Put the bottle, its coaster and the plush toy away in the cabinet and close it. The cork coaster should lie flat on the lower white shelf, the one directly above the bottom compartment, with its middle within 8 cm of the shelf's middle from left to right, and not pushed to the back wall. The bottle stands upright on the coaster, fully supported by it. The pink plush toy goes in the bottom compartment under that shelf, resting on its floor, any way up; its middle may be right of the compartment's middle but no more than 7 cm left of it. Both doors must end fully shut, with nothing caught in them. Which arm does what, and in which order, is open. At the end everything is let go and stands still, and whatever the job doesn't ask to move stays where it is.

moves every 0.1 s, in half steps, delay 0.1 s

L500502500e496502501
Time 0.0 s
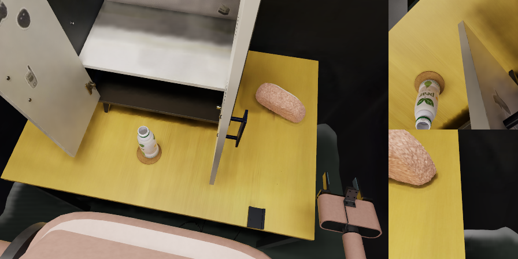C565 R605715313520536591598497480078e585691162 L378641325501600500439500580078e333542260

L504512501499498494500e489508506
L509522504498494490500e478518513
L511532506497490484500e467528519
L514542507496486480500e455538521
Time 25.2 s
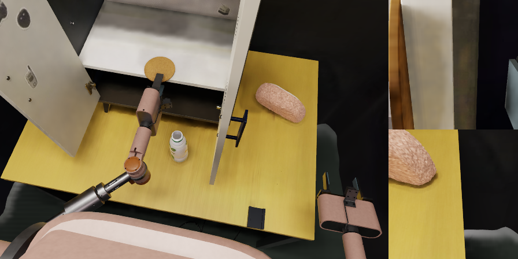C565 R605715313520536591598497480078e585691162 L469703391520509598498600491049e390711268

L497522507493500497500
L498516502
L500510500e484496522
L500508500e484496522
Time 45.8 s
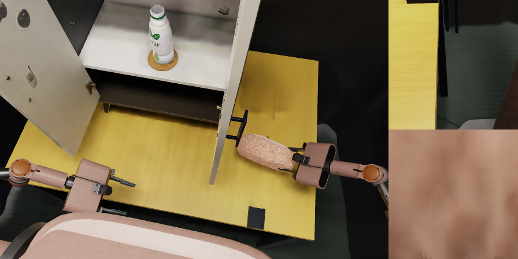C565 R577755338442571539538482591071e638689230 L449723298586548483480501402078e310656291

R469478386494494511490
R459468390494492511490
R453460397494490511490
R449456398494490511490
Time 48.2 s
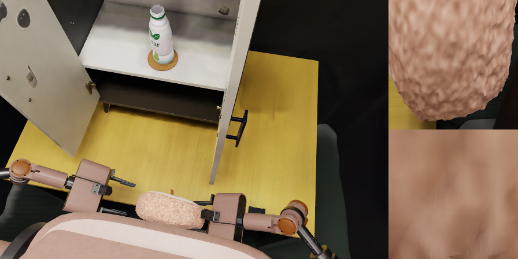C565 R494735288421559516520500598071e609707218 L449723298586548483480501402078e310658288

hold
L510504498500494500500
L519508494500488500500
L534514487500480500500
L547522480500474500500
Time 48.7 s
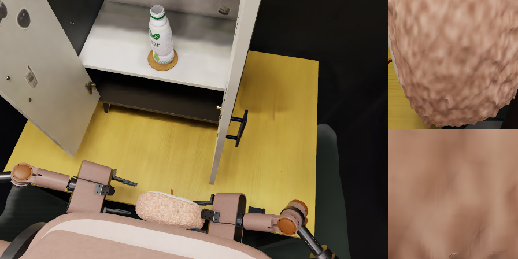C565 R494735288421559516520500598071e609707218 L451724298587549490488500401078e312659290

L546520485502482500500
L541516492504494499500
L534516495e545504571
L531520494
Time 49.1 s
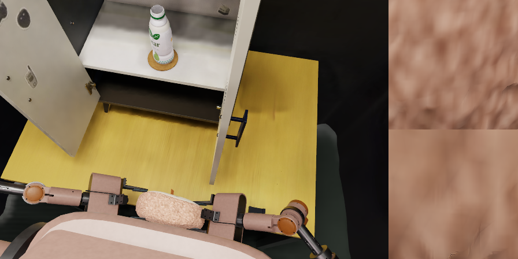C565 R494735288421559516520501598071e609707218 L460729295587549499499501400078e319661302

L524512499
L516508499
L508504498
hold
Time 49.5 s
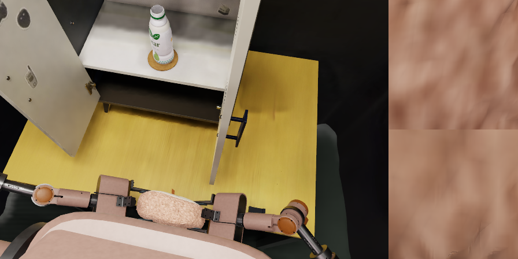C565 R495736288421560516521501598071e610707218 L465731294587548498498500400078e324662308

L500500500500500500470
L500498502500500500470
L500500502500500500479
L500500500500500500479
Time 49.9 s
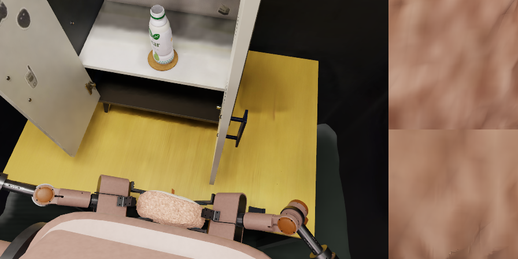C565 R495735288421560516521501598071e609707218 L465731294587548498498500400069e324662308

L500500500500500500479
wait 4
R500500500500500500514
R500500500500500500509
hold
hold
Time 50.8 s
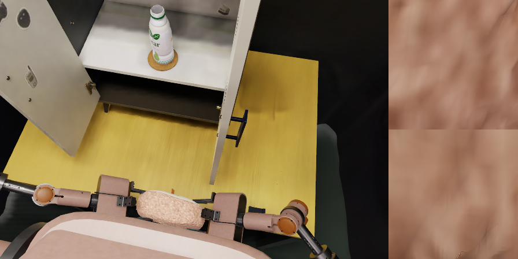C565 R494735288421559516521501598080e610707218 L465731294587549498498501400069e324662308

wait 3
R502500500
R524496495 L496500501
R545494491 L495498503500498500490
R573490487504500499500 L472496514504490499490
R595486485506502499500 L451496522506484499490e445496421
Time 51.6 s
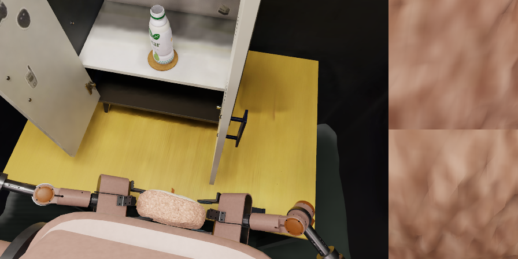C565 R500734287421559516520499598080e615704215 L464731295588548500499501400069e323663306

R585484497520504500460 L450502535508472498490e454500426
R569480509535506501460 L458506543510462498490
R555480511541508502460 L477508547514454499490
R544478516545510501460 L495512546514450499490
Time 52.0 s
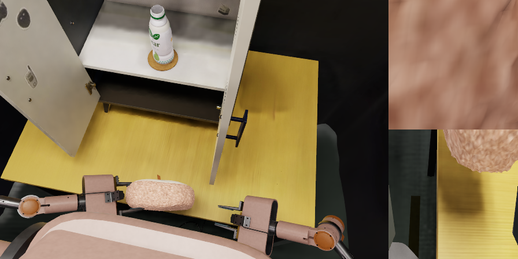C565 R516729288421554530522480595037e628696204 L455731305585546524522509403069e317664294

R540476518547510503471e525460430 L501514545512448498490
R542478518547510503492 L504514540513450495490e548590445
R538478517546510503500 L506512548515450495490e559594439
R538482519543512502500 L507512554516450497490
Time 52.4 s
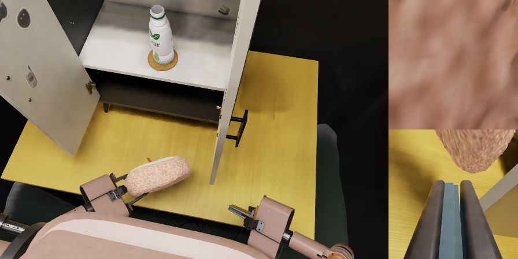C565 R524722293423536552527445579000e632688190 L454733315570540559557518420069e325679287

R527490521537516492500 L513508567514450497490
R518494527536520485500e427518429 L521502582516450497490
R504496530530522478500 L524500587516448497490e618578466
R497498533529524470500 L524498591516448497490e628570468
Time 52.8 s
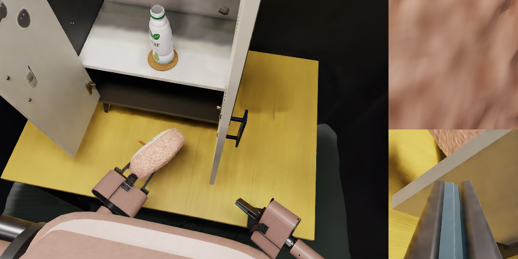C565 R529721297432526569527422556000e625688179 L457734331544530585582525449069e344696280

R490498533532522465500 L525498595514456497490
R490496533532522465500 L526500597512464498490
R490496533529524470500 L530498600507478496490
R493498534530524467500 L530498606504490499490
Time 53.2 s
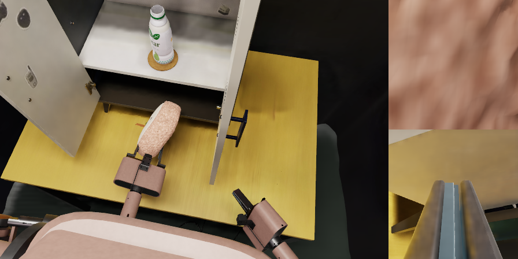C565 R528720305451522585513406532000e608694173 L461734350517521596594527478069e367706279

R492498540527520472500 L528496609e540496539
R482500544522516477500 L528496609e536494538
R481500557512510487500e420530520 L526498609
R479500566504504497500e417528525 L526498609
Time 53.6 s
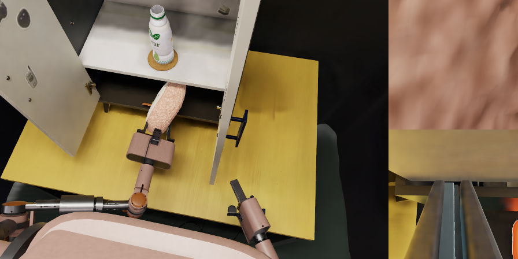C565 R525721313467515593497401515000e596699175 L467735373514520597594527481068e376705287

R488498551 L524498601
R493498534 L521500594
R495500517 L516504580
R501502506 L514504571e531490524
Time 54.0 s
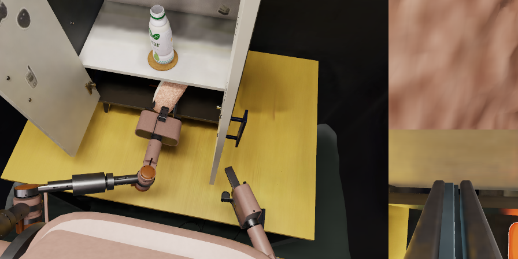C565 R522720322469514594497401514000e585703179 L472735393514520597595527481068e384702297

L513506563e530492518
L511506557
L508512539
L505514524
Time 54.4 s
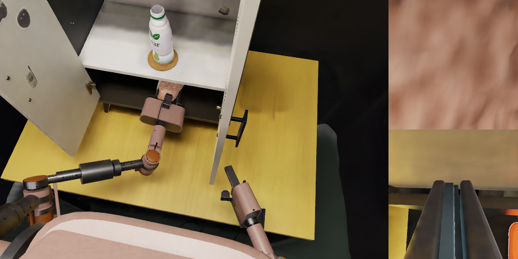C565 R522720322469514594497401514000e584703179 L474737405513520597595526481068e390700302

L502512510
L500510502
L500506500
hold
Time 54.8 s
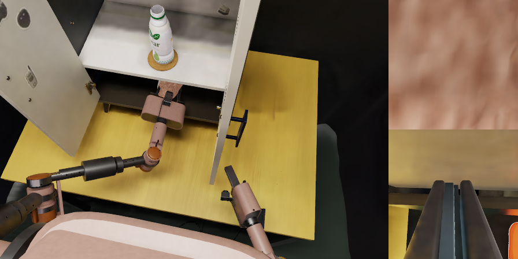C565 R522720322469514594497401514000e584703179 L474738408513519597595527482068e392699303

hold
hold
L502502500498502500514
L500502500500502500511
hold
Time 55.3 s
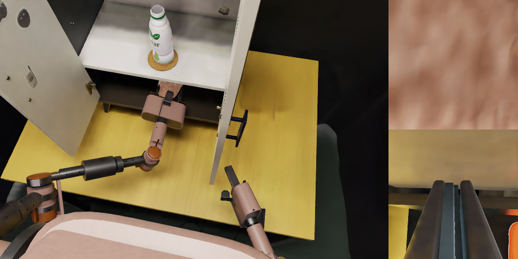C565 R522720322469514594497401514000e584703179 L475738408514520597595526481076e392699303

hold
hold
hold
L500498490
L498496482
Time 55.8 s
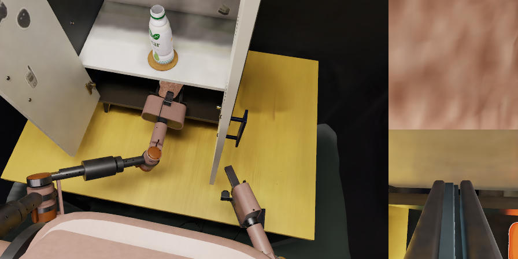C565 R522720322469514594497401514000e584703179 L475738407514519597595526481079e392699303

L494492462
L491488447
L486484429498500500460
L480482420498500500460
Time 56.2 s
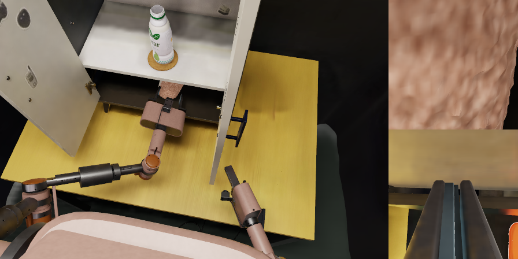C565 R522720322469514594497401514000e584703179 L474736398515519597594527480069e388701299

L469476408500500498460
L461468400500500498460
L460464394500500498472e444520426
L458466394500500498493e447516421
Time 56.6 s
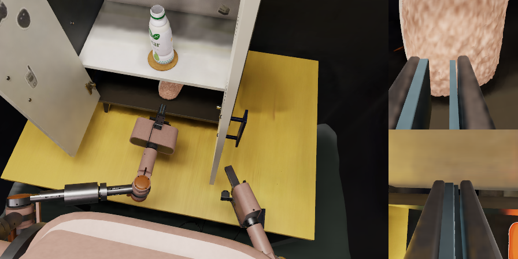C565 R522720322469514594497401514000e584703179 L468730379515519597594527480004e377705289

L452466395500502502500
L445472399502504508500
L432482408506510521500
L420490416509516535500
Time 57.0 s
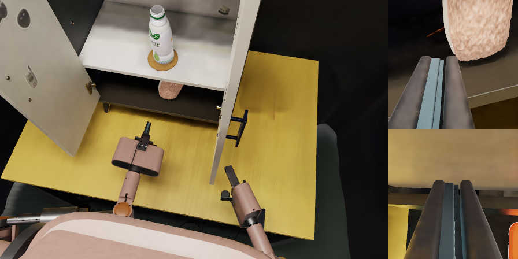C565 R522720322469514594497401514000e584703179 L457723359516518597592532479000e363705275

L412492420510520541500
L407496423511522543500e377444455
L407496423513522544500e379432455
L405496423513522544500
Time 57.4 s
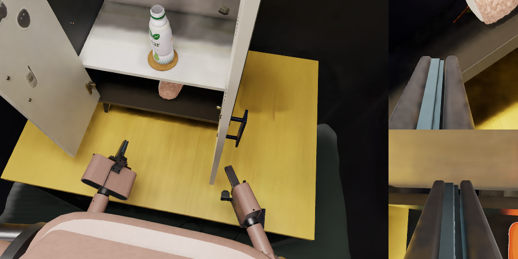C565 R522720322469514594497401514000e584703179 L439721342524516596574560471000e340696268

L403498436513522544500
L398500447515522544500
L394500472517522544500
L391502495519522543500e415384503
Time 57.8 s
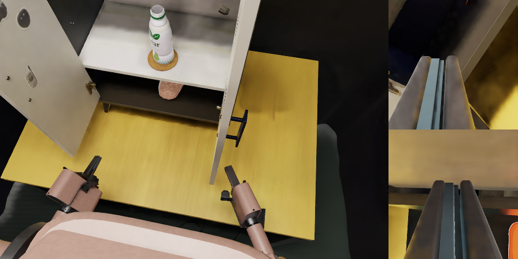C565 R522720322469514594497401514000e584703179 L419721330534515593546583469000e318678264

L387500508521524543500e427382504
L384500513523524542500
L385502519523522542500
L390502522522522540500
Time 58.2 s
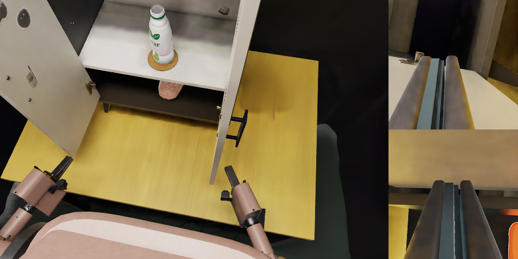C565 R522720322469514594497401514000e584703179 L397721331546513588514596478000e304655266

L415500544516516529500
L437500564510510520500
L472498575506504511500
L501498577
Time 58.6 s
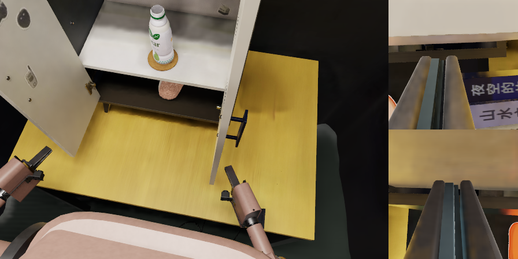C565 R522720322469514594497401514000e584703179 L381722340552514584494599487000e299641269

L511496557
L511496534
L507500515
L503500504
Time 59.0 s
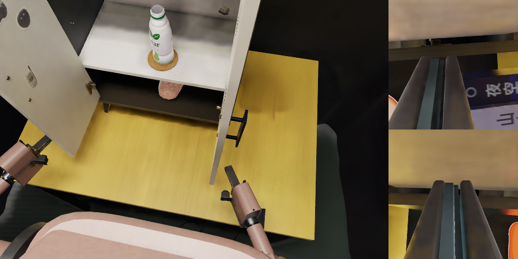C565 R522720322469514594497401514000e584703179 L382721351552514584492599489000e300642271

hold
hold
R492500502 L506500499
R486500503 L514500497
R467498507500498500500 L533500493500504498500
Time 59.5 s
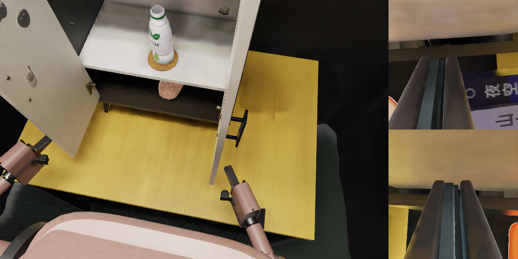C565 R522720322469514594497401514000e583703179 L383721351552514584492599489000e300643271

R451500510 L549500492
R434500515500494500500 L566500493500510500500
R421498522500490500500 L582500492500518500500
R411498534500488500500 L594498499500522500500
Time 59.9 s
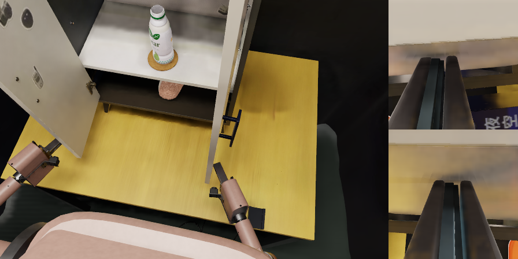C565 R512721325466514593496401513000e575705183 L394722349556514581491599488000e302648272

R407498543500486502500 L601498506500524498500
R409496557500486502500 L604496520500524498500
R413496566502486500500 L604498530500524500500
R421496575502486500500e483520607 L598498541502526500500
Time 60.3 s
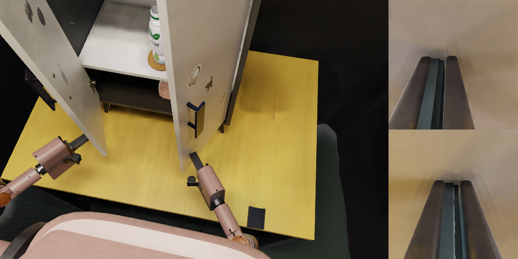C565 R493721335457514589495401513000e565709196 L415721352570515570490599489000e306655278

R429498582500484500500e498518621 L594496550502526500500
R443496591505484493500 L588496562502526502500e541528569
R450496596502484500500 L581494569504526501500e548516584
R461496591502484500500 L568494572504526501500
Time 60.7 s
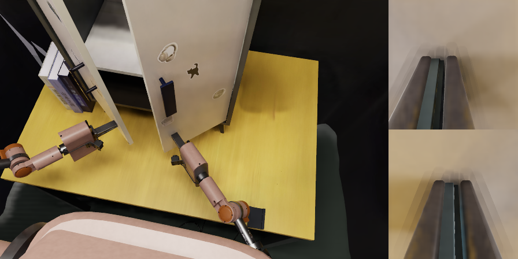C565 R479721352448514584493401512000e565711221 L434721362582515556489599490000e314661292

R475496589502486498500 L557498570504524501500
R485496578502488498500 L541500563505522503500
R491498567502488498500 L534500556502518502500
R497500556502490498500 L524498550504514501500
